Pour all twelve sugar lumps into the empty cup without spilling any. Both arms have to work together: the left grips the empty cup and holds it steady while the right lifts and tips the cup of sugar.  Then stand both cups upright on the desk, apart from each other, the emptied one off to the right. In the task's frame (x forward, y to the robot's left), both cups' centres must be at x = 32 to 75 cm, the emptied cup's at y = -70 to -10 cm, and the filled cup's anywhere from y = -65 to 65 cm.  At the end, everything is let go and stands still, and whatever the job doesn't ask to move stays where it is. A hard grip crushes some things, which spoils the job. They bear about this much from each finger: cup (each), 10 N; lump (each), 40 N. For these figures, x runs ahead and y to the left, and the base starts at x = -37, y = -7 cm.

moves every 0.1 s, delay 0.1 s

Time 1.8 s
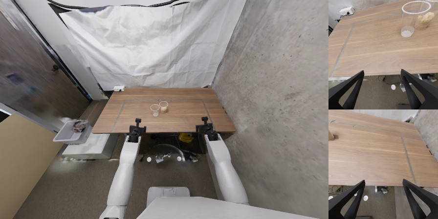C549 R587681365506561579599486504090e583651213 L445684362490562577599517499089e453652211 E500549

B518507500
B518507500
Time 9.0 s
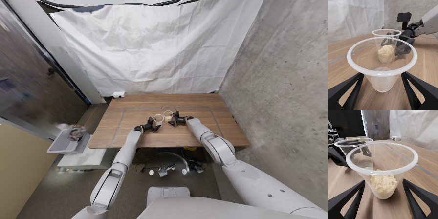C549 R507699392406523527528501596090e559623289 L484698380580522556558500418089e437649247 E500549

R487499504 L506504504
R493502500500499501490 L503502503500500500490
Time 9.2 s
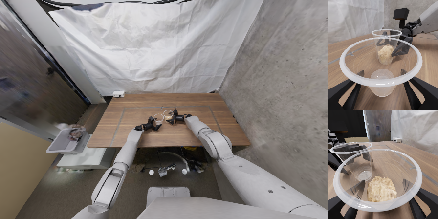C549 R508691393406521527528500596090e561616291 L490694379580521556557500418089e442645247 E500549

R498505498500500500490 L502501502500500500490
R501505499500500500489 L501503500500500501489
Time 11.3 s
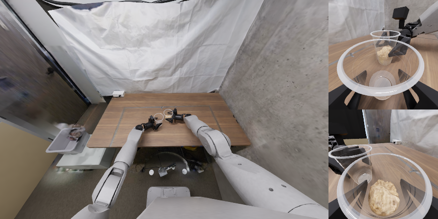C549 R507690394406520528528499596078e560614292 L491692380580521557558501418076e443645247 E500549

hold
hold
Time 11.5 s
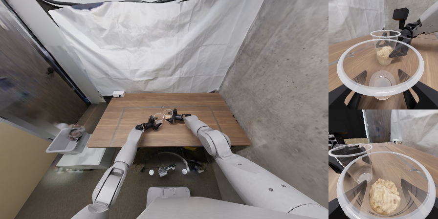C549 R508694391406522527528501596089e560614292 L491692380580521557558501418076e443645247 E500549

R498491506502500501492
R497489507502500501491
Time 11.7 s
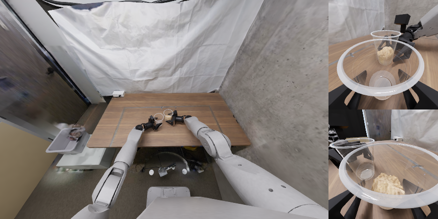C549 R509695391406522527528501596086e560615291 L491692380580521557558501418076e443645247 E500549

R497492505502500501495
R498493504
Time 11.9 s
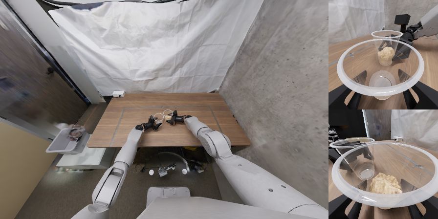C549 R509694391406522527528501596080e560615291 L491692380580521557558501418076e443645247 E500549

R499495504
R500497502
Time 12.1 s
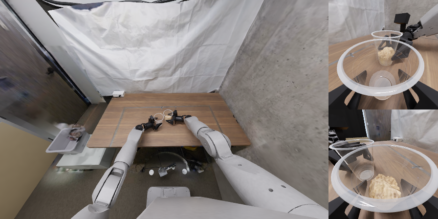C549 R509693392406522527528501596080e560615291 L491692380580521557558501418076e443645247 E500549

R500498501500500500495
R500499501500500500495
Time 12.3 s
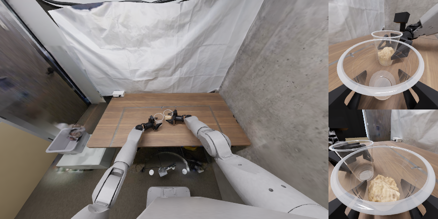C549 R508693392406522527528501596079e560614292 L491692380580521557558501418076e443645247 E500549

hold
hold
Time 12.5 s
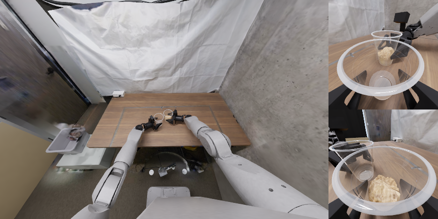C549 R508693392406522527528501596076e560614292 L491692380580521557558501418076e443645247 E500549

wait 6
R499500500500500500505
R499500500500500500505
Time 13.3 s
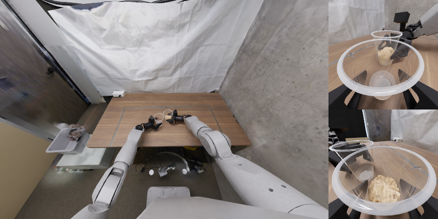C549 R508693392406522527528501596077e560614292 L491692380580521557558501418076e443645247 E500549

R499500500500500500496
R499500499500500500494
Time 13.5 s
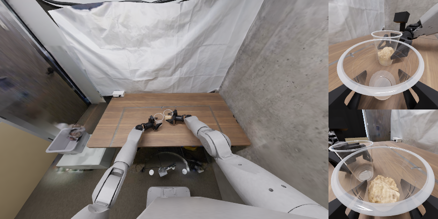C549 R508693392406522527528500596078e560614292 L491692380580521557558501418076e443645247 E500549

hold
hold
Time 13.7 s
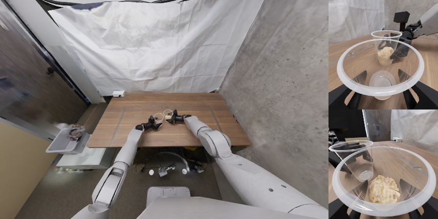C549 R508693392406522527528500596076e560614292 L491692380580521557558501418076e443645247 E500549

R501493502
R503485504
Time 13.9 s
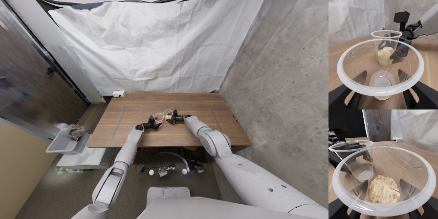C549 R509693392406522527528501596076e560614292 L491692381580520557558501418076e443644248 E500549

R506471511505501498500
R507457519511503495500e531550455 Le500500499
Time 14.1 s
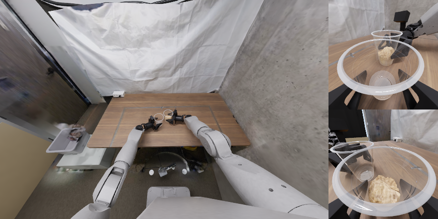C549 R508691393406522526527500596076e561616290 L491693381580520557558500418076e443644248 E500549

R508453525520507491500e535555451 Le499503499
R510457524526509486500e535547456
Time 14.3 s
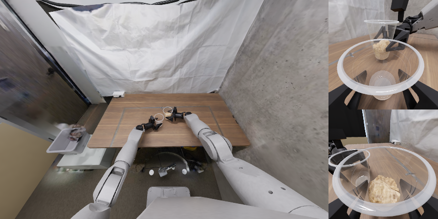C549 R509684399408522531530492595076e564622286 L492693381580521556557500418076e443645248 E500549

R508463521531510484500e531538461 L499502500
R503464520534510483500e525529469
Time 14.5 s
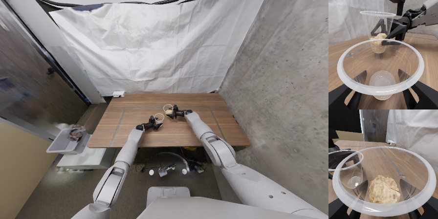C549 R511680403412527540534475591076e569627279 L492693380580521556558500418076e443645248 E500549

R499470515532509485500e519522475
R496479509527507488500
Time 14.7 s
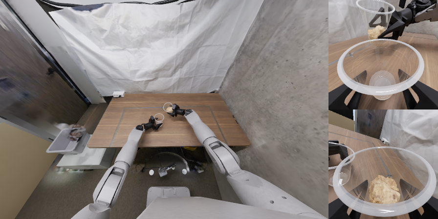C549 R511673407419526553535450579076e573631275 L492693380580521556558500418076e443645248 E500549

R494491503523507488500
R494494499523507489500
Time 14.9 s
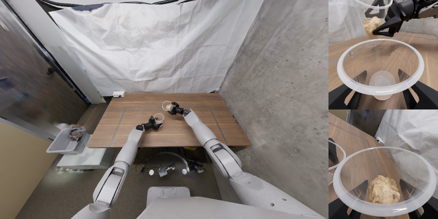C549 R510670410425523562534433566076e574633272 L491693380580521556558500418076e443645248 E500549

R494499494520506490500
R496502492516505491500
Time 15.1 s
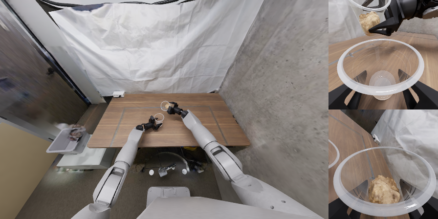C549 R508669408429519568531422554076e575635269 L491693381580521556558500418076e443645248 E500549

R497500494512504494500
R497499495509503497500
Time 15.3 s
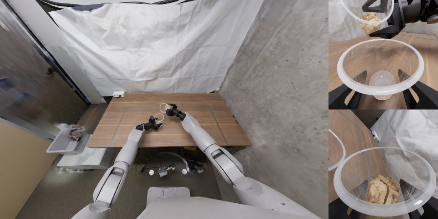C549 R506671406432518571527416547076e576637266 L491693381580521556558500418076e443645248 E500549

R500498499505502499500
R501496501 L500502500
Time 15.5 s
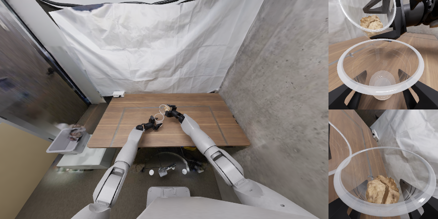C549 R506671405433516573526414543076e576638265 L491693380580521556558500418076e443645248 E500549

R502497501
R501498501
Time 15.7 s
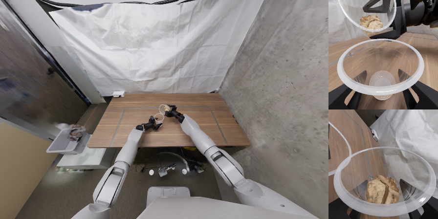C549 R506671405433516573526414543076e576638265 L491693380580521556558500418076e443645248 E500549

R501498501
hold
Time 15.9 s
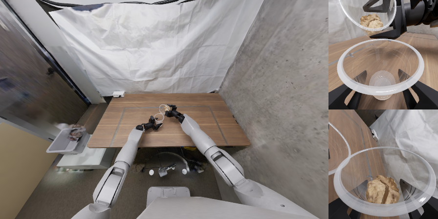C549 R506671405433516573526414543076e576638265 L491693380580521556558500418076e443645248 E500549

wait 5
R499498500503499496500
R497495500507499493500
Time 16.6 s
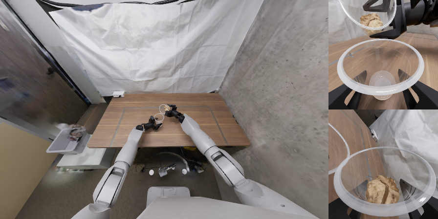C549 R506670405433515573525413542076e577638265 L491693380580521556558500418076e443645248 E500549

R497492498512500490500
R495491496514500488500
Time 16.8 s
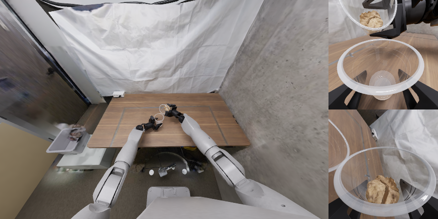C549 R507668406435513574520408534076e578638265 L491693380580521556558500418076e443645248 E500549

R494492493515500487500
R496493493515500487500
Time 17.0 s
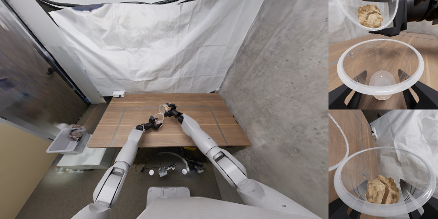C549 R504666404435511575511403524076e580638264 L491693380580521556558500418076e443645248 E500549

R498493495513500489500
R499495496511500490500
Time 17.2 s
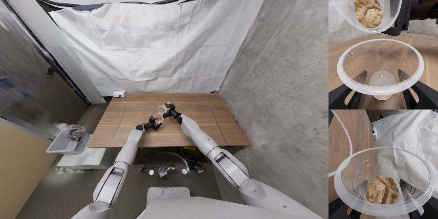C549 R502665402434510575502401514076e582638264 L491693380580521556558500418076e443645248 E500549

R500495498510501491500
R499494498509501492500
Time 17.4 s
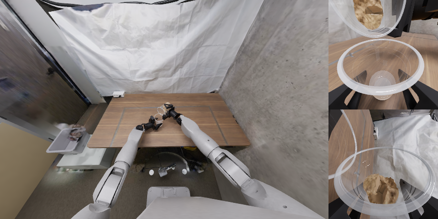C549 R502664401436508576494400506076e584638263 L491693380580521556558500418076e443645248 E500549

R499494499507500494500
R498494499507500495500
